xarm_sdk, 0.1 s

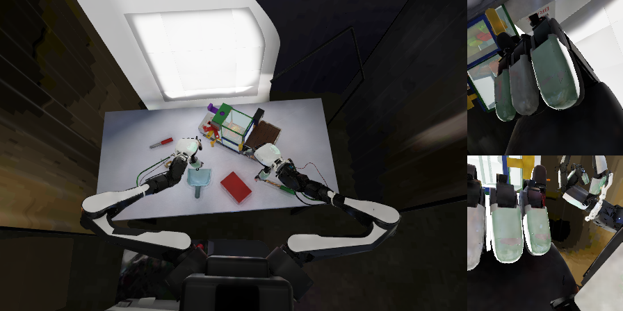R 343 -70 175, -22 81 -54, -89 -40 -22, 96, tips 38 137 77, 43 12 85, 24 79 11, 36 79 -5, 51 78 -21. L 398 173 136, 10 -61 -79, 99 9 5, 58, tips 19 -117 69, 20 -32 74, 16 -78 7, 32 -76 -5, 50 -74 -17. Camera 6 18 1191, 35 0 -94, 1 -100 1
right.set_servo_cartesian([343.1, -70.1, 175.0, -158.2, 54.1, -48.2])
right.set_gripper_position(850)
right.move_thumb(37.8, 136.6, 77.0)
right.move_index(43.2, 12.1, 84.9)
right.move_middle(24.3, 79.0, 10.8)
right.move_ring(36.1, 79.0, -5.4)
right.move_little(50.8, 77.7, -20.7)
left.set_servo_cartesian([398.1, 172.8, 136.0, 176.1, 38.1, 92.9])
left.set_gripper_position(512)
left.move_thumb(19.0, -116.5, 69.4)
left.move_index(20.4, -31.5, 73.6)
left.move_middle(15.9, -77.5, 7.1)
left.move_ring(32.4, -76.5, -5.2)
left.move_little(49.6, -74.3, -17.4)

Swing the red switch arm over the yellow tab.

right.set_servo_cartesian([341.9, -68.1, 175.0, -158.2, 54.1, -48.2])
left.set_servo_cartesian([442.7, 181.5, 174.5, 176.8, 46.0, 99.5])
left.set_gripper_position(356)
left.move_thumb(19.9, -110.1, 68.7)
left.move_index(21.2, -38.0, 72.6)
